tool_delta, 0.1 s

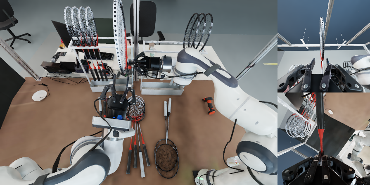R -42 447 511, -100 0 1, -1 56 -83, 8. L -56 347 312, 13 -59 79, 99 6 -12, 46. Camera 1116, 2 81 58, 100 -3 0

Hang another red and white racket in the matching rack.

R500500500500500500492 L486505541518496501499
